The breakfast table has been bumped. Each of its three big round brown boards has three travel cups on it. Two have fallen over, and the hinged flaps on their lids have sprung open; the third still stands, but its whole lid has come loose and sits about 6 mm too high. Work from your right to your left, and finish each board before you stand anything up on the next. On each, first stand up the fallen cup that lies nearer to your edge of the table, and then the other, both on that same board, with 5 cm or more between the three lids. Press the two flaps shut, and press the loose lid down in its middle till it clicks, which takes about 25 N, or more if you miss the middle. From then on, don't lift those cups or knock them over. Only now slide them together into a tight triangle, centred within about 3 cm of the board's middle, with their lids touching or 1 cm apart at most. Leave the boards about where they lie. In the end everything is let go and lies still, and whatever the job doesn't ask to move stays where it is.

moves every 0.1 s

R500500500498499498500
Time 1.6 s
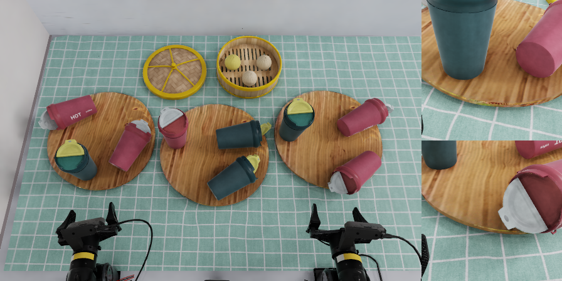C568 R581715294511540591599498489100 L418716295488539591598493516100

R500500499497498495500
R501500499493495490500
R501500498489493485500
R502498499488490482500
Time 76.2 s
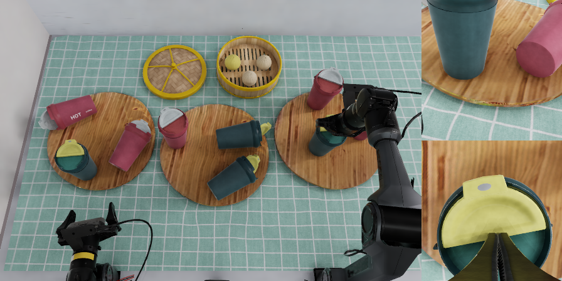C568 R585704345502598521600500492000 L418716295488539591598493516100

R499507500
R499503500499500500500
R498494500502500500500
R498484500505500500500
R497475499508500500500
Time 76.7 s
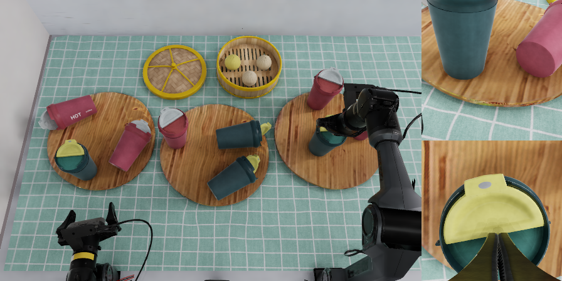C568 R585702344502597523600499492000 L418716295488539591598493516100

R497468500510500500500
R497470500510500500500
R497474501509500501500
R498483502506500501500
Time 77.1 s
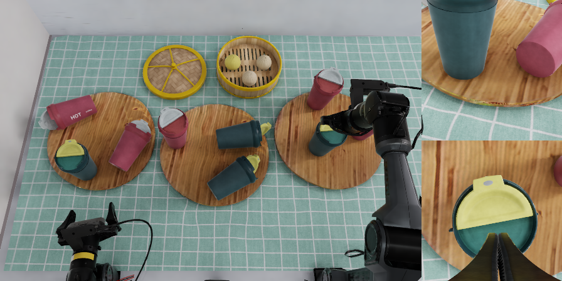C568 R585693343503595532600499492000 L418716295488539591598493516100

R498492503504500501500
R498496504
R498497504
R498498504
R498498504
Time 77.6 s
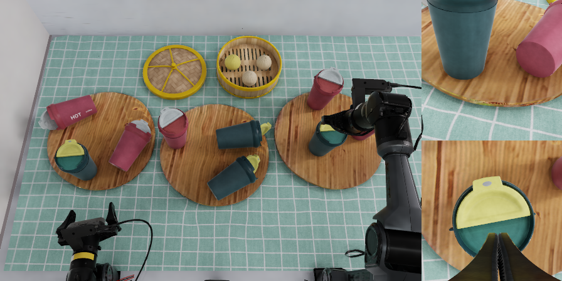C568 R585692343504594533600499492000 L418716295488539591598493516100

R498498503
R498498502
R498499501
hold
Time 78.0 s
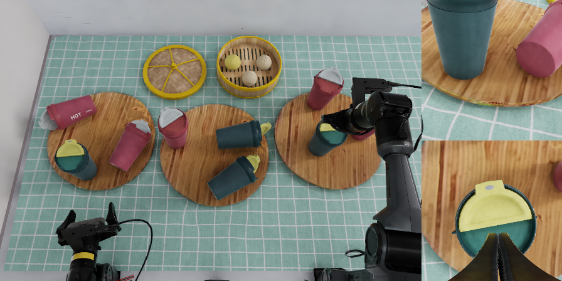C568 R585691344503594535600500492000 L418716295488539591598493516100

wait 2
R509501502500501500540
R517502504500501500540
R529503510500502500540
R536505516500503501540
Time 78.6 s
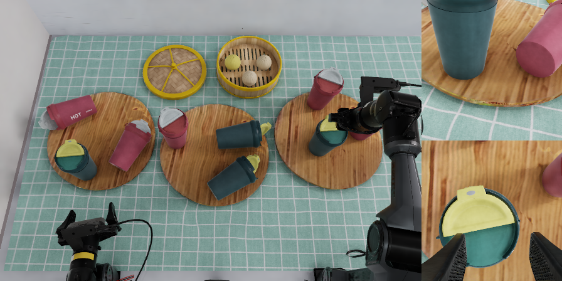C568 R589691345503593536600500490045 L418716295488539591598493516100

R540508519500504501540
R528508513499503501538
R528509511499504501522
R530509512499505501508
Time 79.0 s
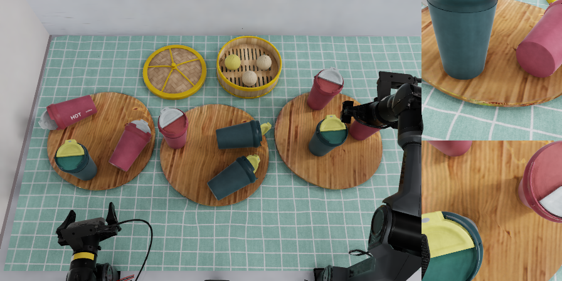C568 R601692349504593536599501485098 L418716295488539591598493516100

R533510512498505501500
R530510511498505501500
R525510508498503501500
R519509506498501500500
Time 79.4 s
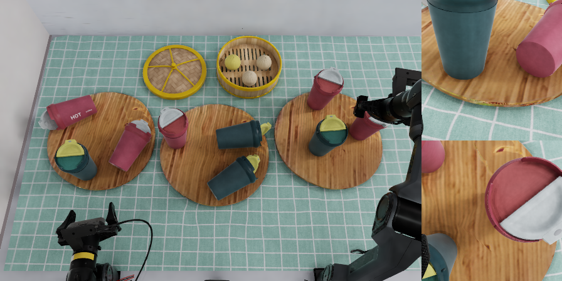C568 R611694353506593536598502479099 L418716295488539591598493516100

R515509505
R512508504499500500500
R511508503
R510507503499500499500
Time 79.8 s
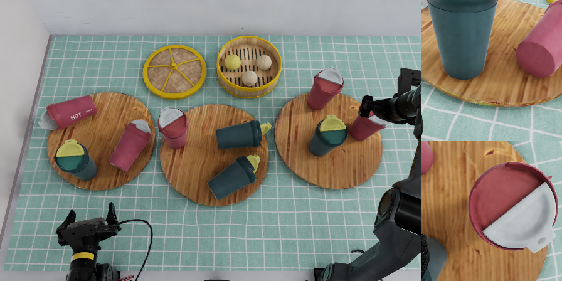C568 R615696353507593536598501479099 L418716295488539591598493516100

R510506505
R510506505
R511506505
R508505503
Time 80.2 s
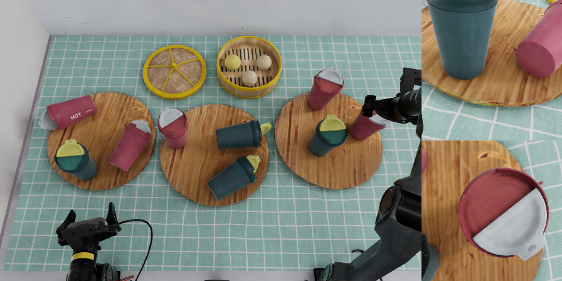C568 R617697354507593536598501479099 L418716295488539591598493516100

R505504503
R503504502
R502504502
R502504502
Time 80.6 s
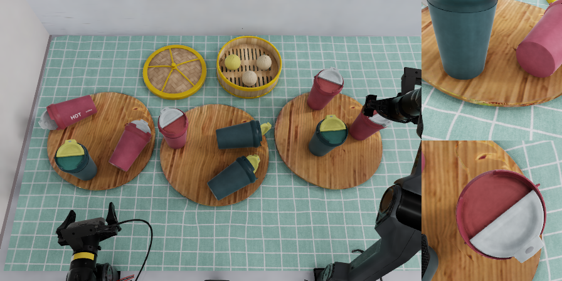C568 R618697355507593536598500479099 L418716295488539591598493516100

R502504502
R502504501
R501502500
hold
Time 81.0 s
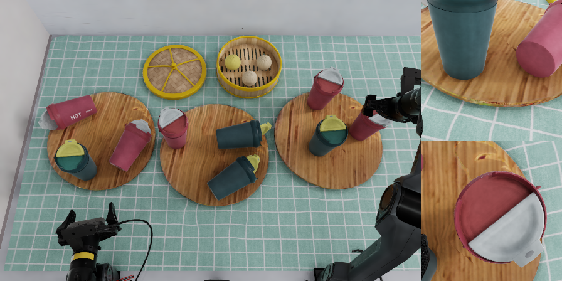C568 R618698355507593536598500479099 L418716295488539591598493516100

hold
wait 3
R501504500
R501507501
R502515504500501499500
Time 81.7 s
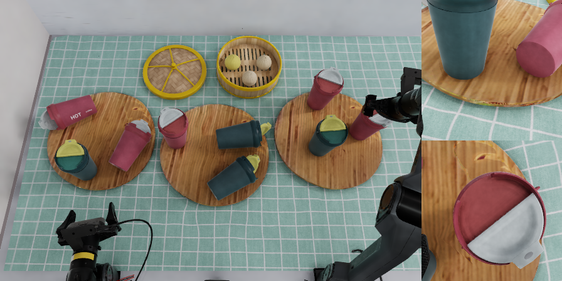C568 R619698356507593536598500479099 L418716295488539591598493516100

R503522507
R502520506
R501520506
R499518507
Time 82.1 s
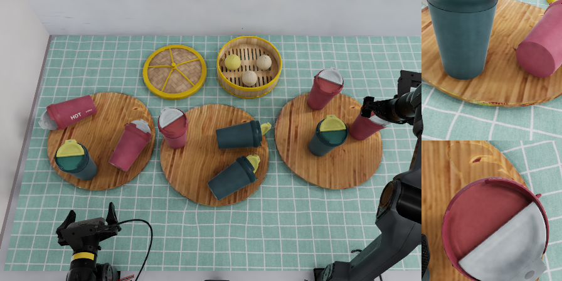C568 R620704357508593536598500478099 L418716295488539591598493516100

R499517507
R498516506
R498514504
R498513504
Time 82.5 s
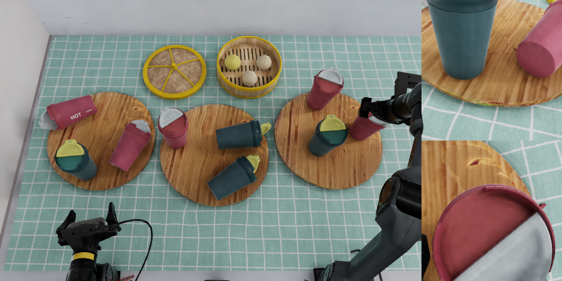C568 R621708359508593536598500478099 L418716295488539591598493516100

R498512504
R498512504
R498512503
R497509502
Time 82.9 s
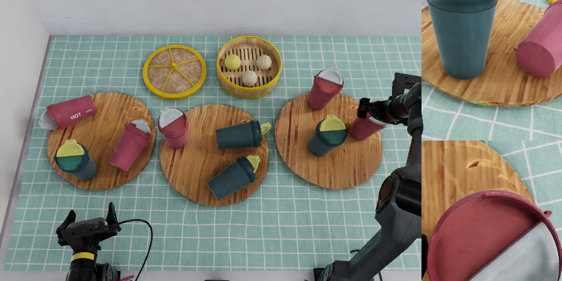C568 R621710360508593536598500478099 L418716295488539591598493516100

R497507501
R497505501
R497504500
R497504500
R497504500
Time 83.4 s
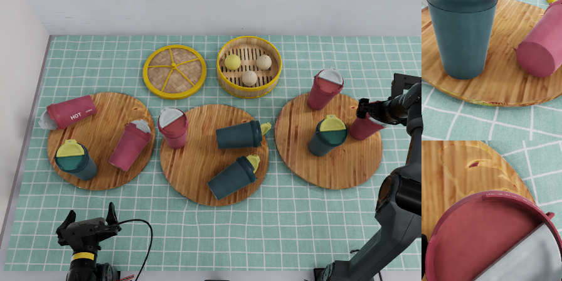C568 R621711360508593536598500478099 L418716295488539591598493516100

R497503500
R498502500
hold
hold
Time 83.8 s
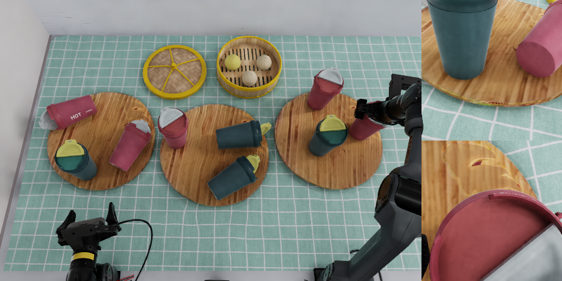C568 R620712361508593536598500479099 L418716295488539591598493516100

hold
hold
R501499500500500500475
R500499500500500500475
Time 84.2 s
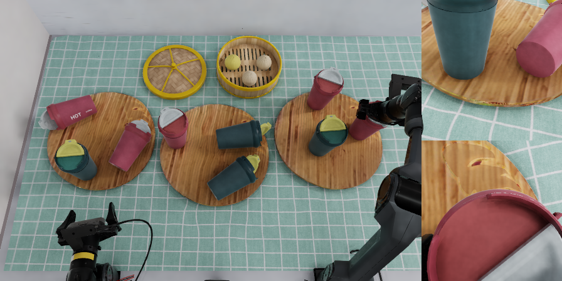C568 R620712361508593536598500479087 L418716295488539591598493516100

R500499500500500500487
R500499500500500500487
R500499500500500500487
R498499499500502501490
R497500498500504501490
R491500496499510501490
R487499494498514502490
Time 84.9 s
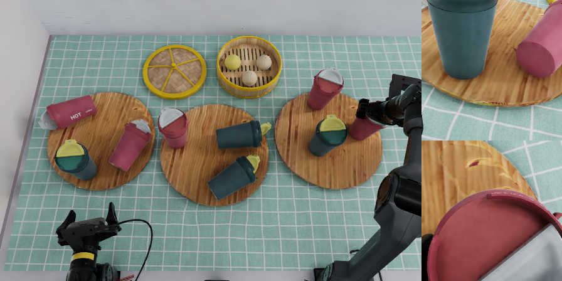C568 R619712360510593535596500472087 L418716295488539591598493516100

R481499491498520502490
R477499489498522502490
R482499492498516502490
R484499492499515502490
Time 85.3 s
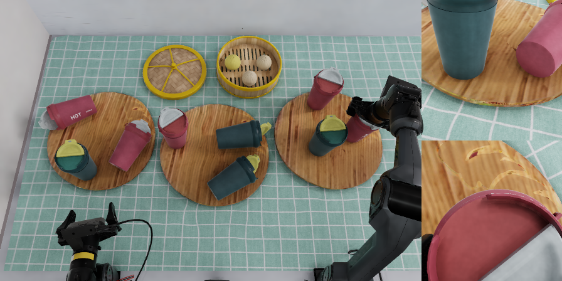C568 R614712358516594531588500453087 L418716295488539591598493516100

R484499492498514501490
R485499490498516501490
R488499492498511501490
R489499492498509501490
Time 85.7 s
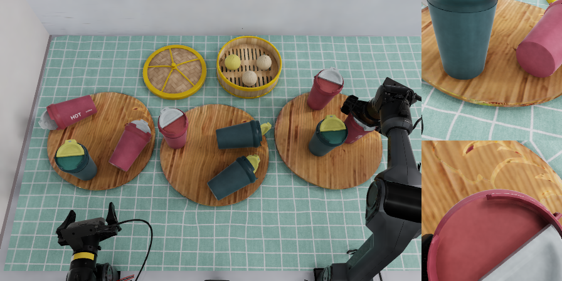C568 R611712357521594527580500441087 L418716295488539591598493516100

R490499492498508501490
R489499491498510501490
R490499492499509501490
R490499492498508501490
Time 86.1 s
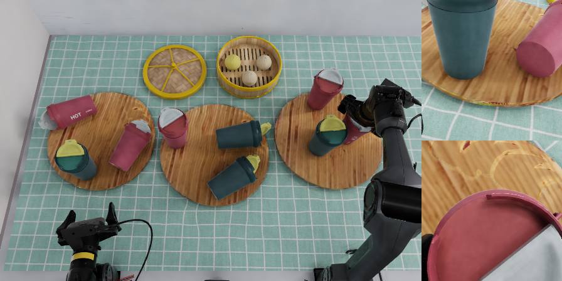C568 R608712356523594525575500433087 L418716295488539591598493516100

R490499492498508501490
R492499492498505500490
R494499494499503500490
R496499494
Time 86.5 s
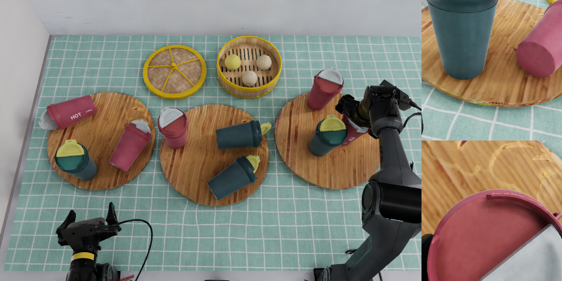C568 R607712356525594524571499429087 L418716295488539591598493516100

R497499495
R498499495
R498499495
R498499496
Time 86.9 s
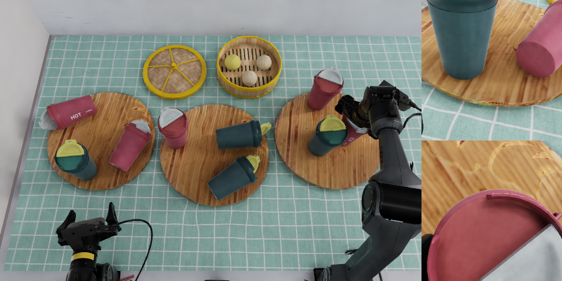C568 R606712355524594524571499429087 L418716295488539591598493516100

R498499497
R499499498
hold
hold
hold
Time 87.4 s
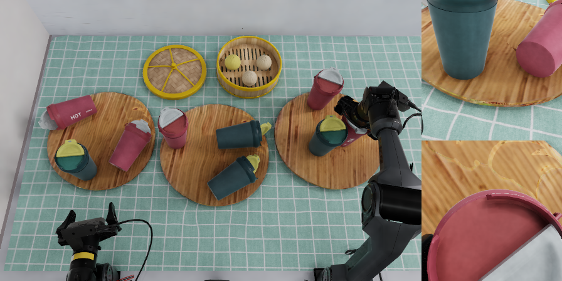C568 R606712355524594523571499429087 L418716295488539591598493516100

R501499500500500500514
R501500500500500500513
R500499500500500500509
R500499502
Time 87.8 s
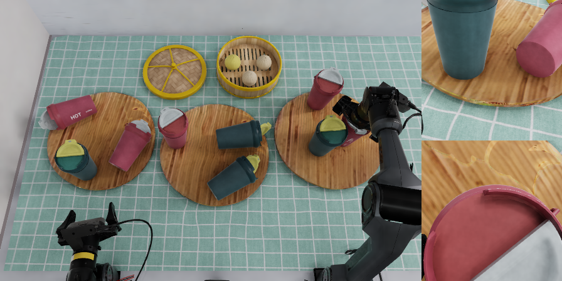C568 R606712354524595521571498429099 L418716295488539591598493516100

R501499503
R501499502
R500495502
R498491501
R497479499
R495469496
R493460498501496500500
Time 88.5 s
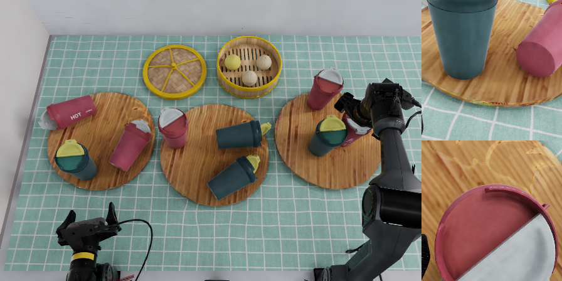C568 R605706353525594522570498429099 L418716295487539591598493516100

R492456501502492500500
R491467507502484500500
R490479513502479500500
R487490518501476500500
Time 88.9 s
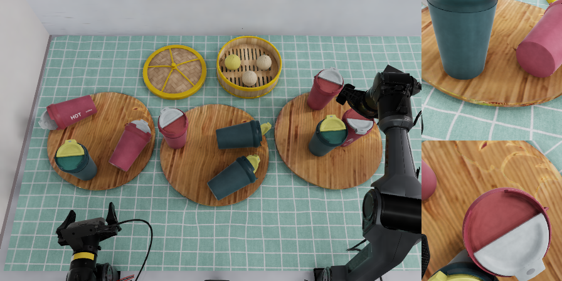C568 R602695356522593528581499442099 L418716295487539591598493516100

R487496521501475501500
R485503525501475501500
R483507528501475501500
R482508531502476501500
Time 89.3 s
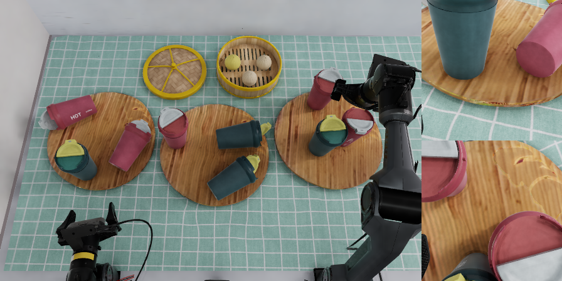C568 R598694363513593535594499466099 L418716295487539591598493516100

R480508533503476501500
R485507525503483501500
R486506523503485501500
R487505523504487500500
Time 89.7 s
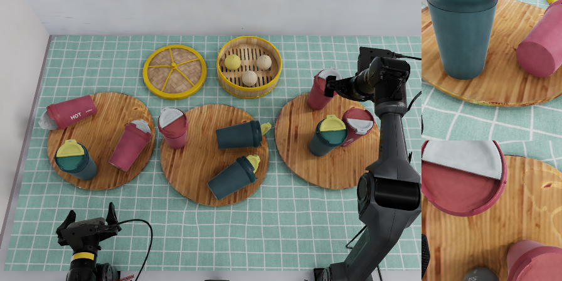C568 R594696371506592539599500485099 L418716295487539591598493516100

R488504524505487500500
R489505521504489500500
R491504519504490500500
R492503516504492500500
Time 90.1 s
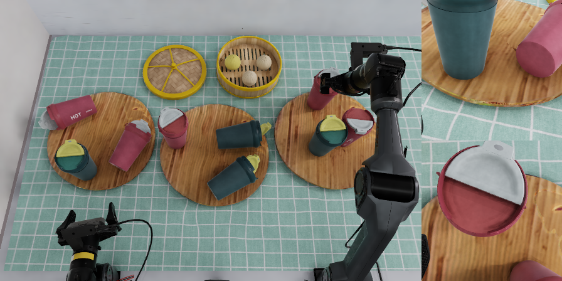C568 R591696376502591542600499497099 L418716295487539591598493516100

R494503515504493500500
R494503515503494500500
R494503515503494500500
R494503514503494500500
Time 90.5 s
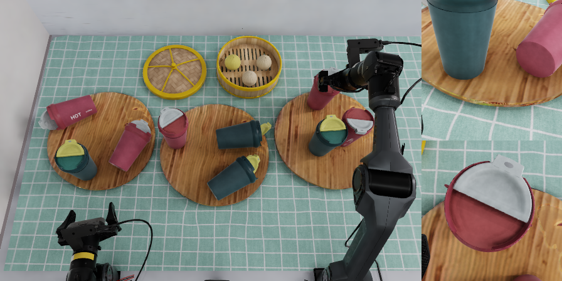C568 R590697379500589545600498503099 L418716295487539591598493516100

R494503510502495501500
R496503508502497501500
R497503506
R498503506
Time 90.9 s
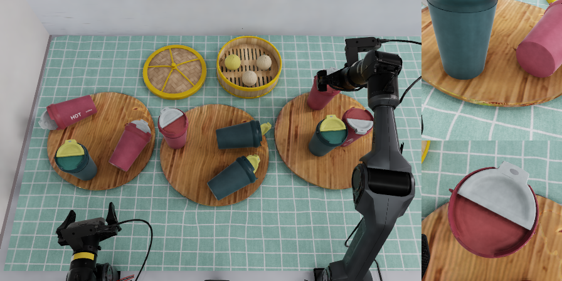C568 R590697380499589546600498506099 L418716295487539591598493516100

R498503505
R497503505
R498502504
R499501503
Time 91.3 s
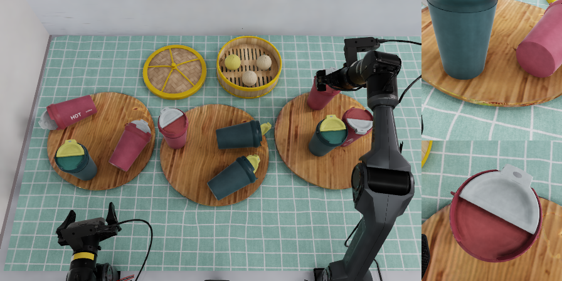C568 R589697381498589546600499506099 L418716295487539591598493516100

R499500502
hold
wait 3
R500503502
R500506503
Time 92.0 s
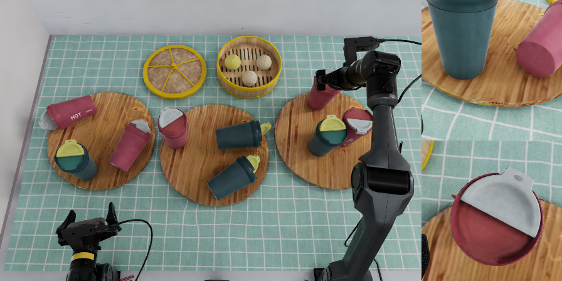C568 R589698382498589546600499507099 L418716295487539591598493516100

R500514507
R500520510498500500500
R500517507
R500516506
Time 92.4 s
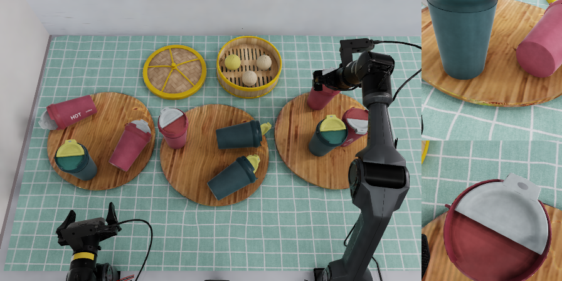C568 R589703384498589545600499507099 L418716295487539591598493516100

R500514505498500500500
R500512507
R500512506498500500500
R500508503
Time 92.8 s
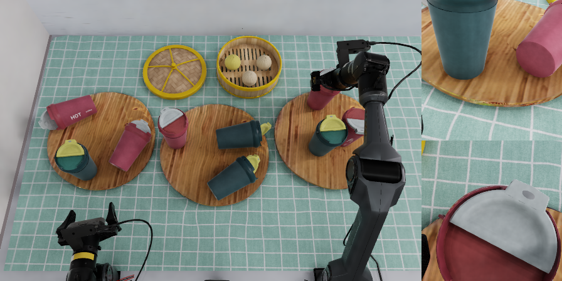C568 R589707387498590544600499507099 L418716295487539591598493516100

R500506501
R500507500
R500508501498501500500
R500509502497501500500
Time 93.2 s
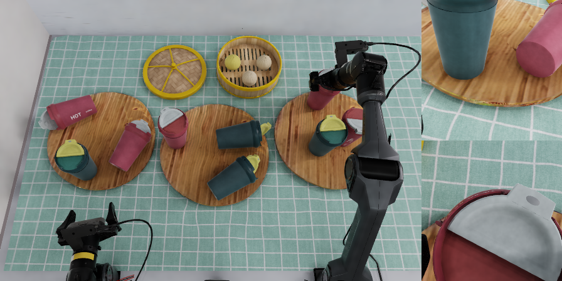C568 R588709388497590544600499507099 L418716295487539591598493516100

R500508502
R501506499
R501504497
R502502496
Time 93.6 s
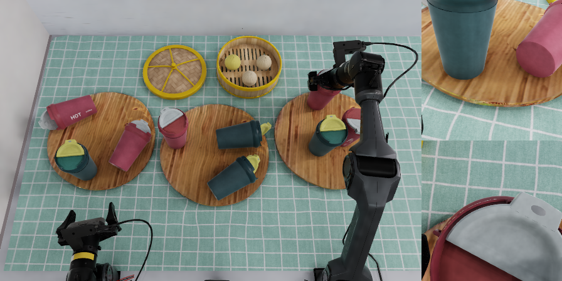C568 R588711389497590543600500508099 L418716295487539591598493516100

R502501496
R502501496
R501501497
R501501498
R501500499
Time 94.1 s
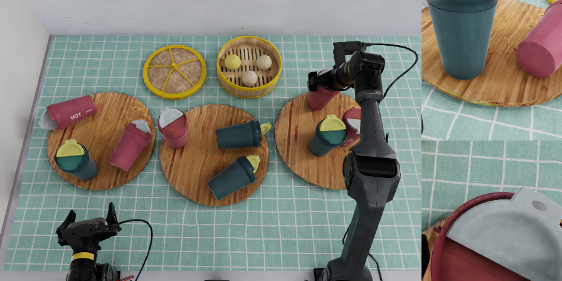C568 R588711388497591542600500507099 L418716295487539591598493516100

hold
hold
hold
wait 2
R500500500500500500475
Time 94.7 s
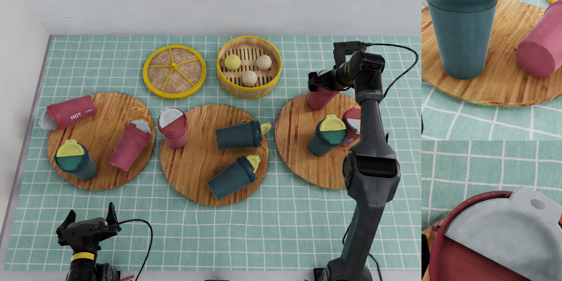C568 R588711388497591542600500507093 L418716295487539591598493516100

R500500500500500500475
R500500500500500500487
R500500500500500500489
R500500500500500500489
R500500500500500500489
R500500497500499501490
R499500495499498501490
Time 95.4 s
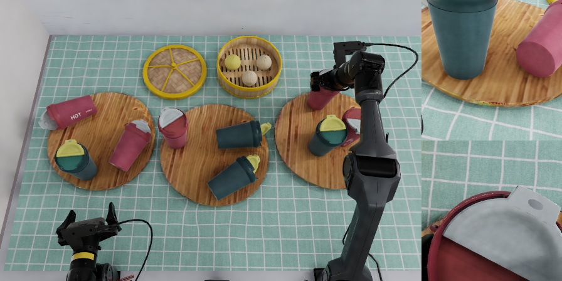C568 R588711388497591542600500507086 L418716295487539591598493516100

R499500487499495501490
R499500479498492500490
R498501471498489500490
R498501469498488501490
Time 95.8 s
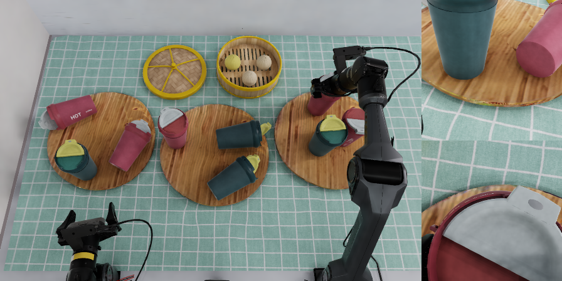C568 R588711382494592540599500515086 L418716295487539591598493516100

R499500475499490501490
R499500479499492501490
R499500481500493501490
R498501482500494501490
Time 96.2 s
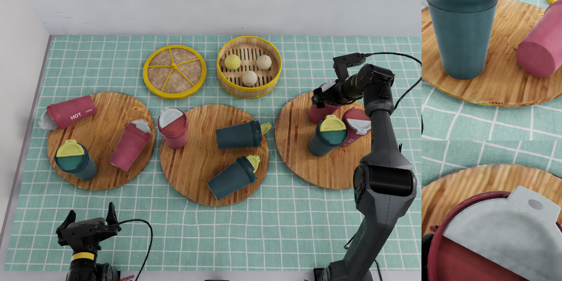C568 R587711375491592538597500524086 L418716295487539591598493516100

R498500484500494501490
R499500487500495501490
R499500487500496501490
R499500488500496501490
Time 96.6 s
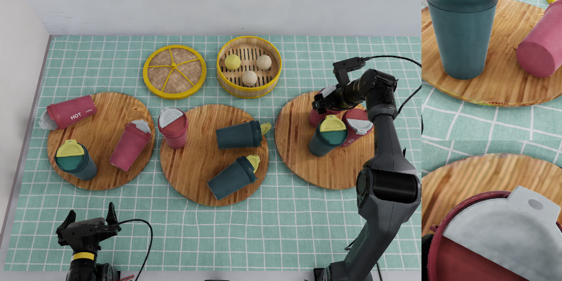C568 R587711372489592538596500528086 L418716295487539591598493516100

R499500491500497501490
R499500492500497502490
R499500491
R499500492
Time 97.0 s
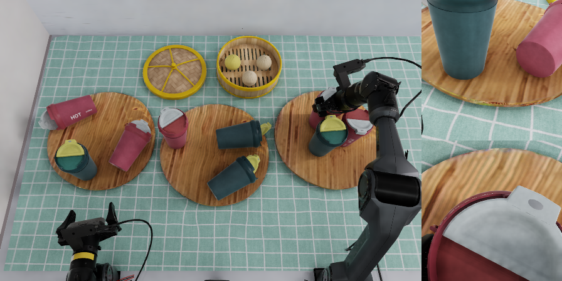C568 R587711370487592538595500531086 L418716295487539591598493516100

R499500494
R499500496
R499500496
R499500497
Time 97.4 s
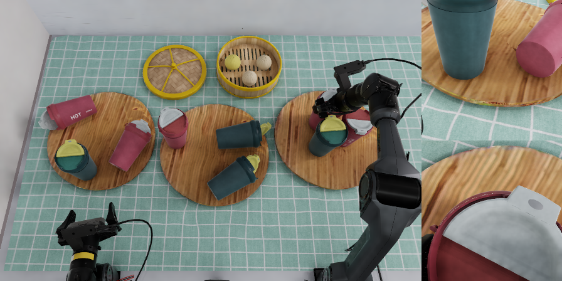C568 R587711369487591538595501531086 L418716295487539591598493516100

R499500498
hold
hold
hold
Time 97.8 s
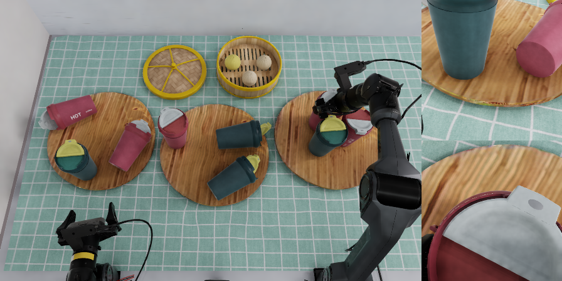C568 R587711369486591538595501531086 L418716295487539591598493516100

R499500500500499500515
R499500500500499500515
R500499500500500500510
hold
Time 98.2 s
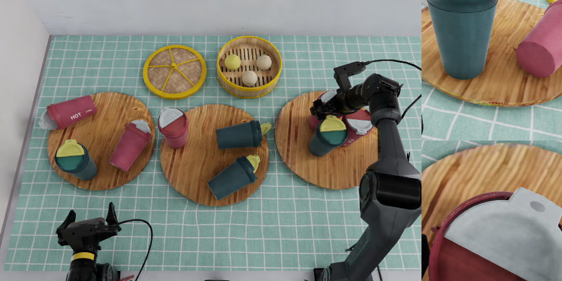C568 R586711369486592537595502532099 L418716295487539591598493516100

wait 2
R501495500
R501491498
R503479495
R504469493
R496460491500503501500
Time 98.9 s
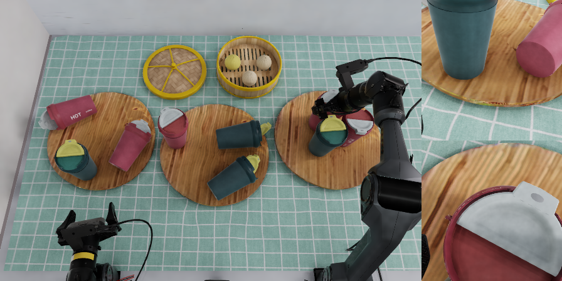C568 R586705367485592537595503532099 L418716295487539591598493516100

R487456489500507502500
R475466488498512504500
R466476488496515506500
R467486490496514505500
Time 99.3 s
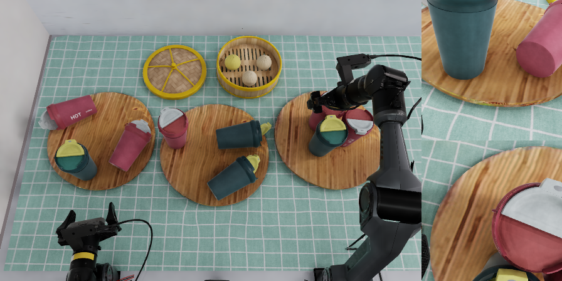C568 R578695363484592536598509520099 L418716295487539591598493516100

R467492489495515505500
R465496486494517506500
R475499488495514504500
R474503485493515504500
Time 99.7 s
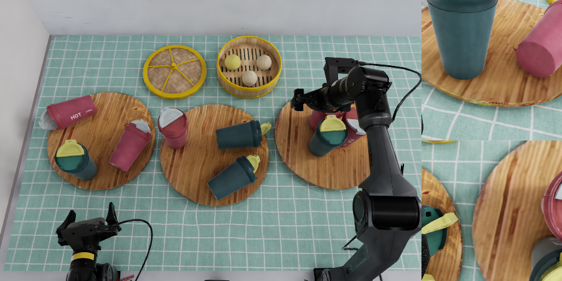C568 R566693359483593534599516503099 L418716295487539591598493516100

R471506482492516505500
R478505485494513503500
R476507483493514503500
R474509481492516503500
